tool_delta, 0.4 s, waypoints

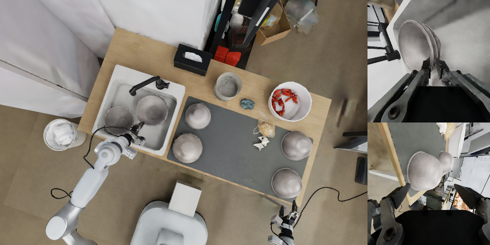R 572 1218 -335, 36 54 76, 22 -84 50, 101. L -216 1196 91, 34 78 52, -43 62 -66, 16. Camera 1324, 1 100 8, 100 -1 0

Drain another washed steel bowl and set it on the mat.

R502500496500501500499 L500500500500500500501
